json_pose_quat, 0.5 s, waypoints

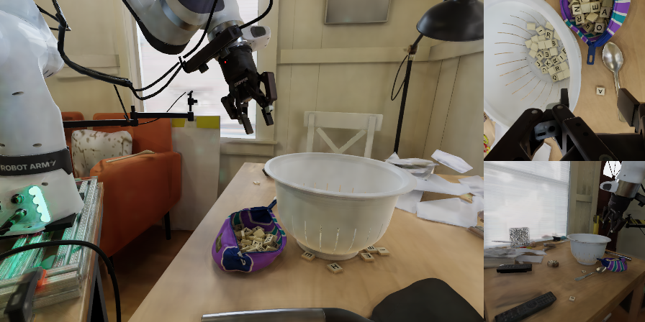R 446 -128 228, 21 -37 -90, -45 78 -43, 54. Camera 190 -650 307, 37 89 -26, 92 -38 1
{"arm": {"position": [0.446, -0.128, 0.228], "rotation": [0.052, -0.253, 0.942, -0.213], "gripper": 0.054}}

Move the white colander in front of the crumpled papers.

{"arm": {"position": [0.484, -0.179, 0.121], "rotation": [0.060, -0.253, 0.939, -0.227]}}
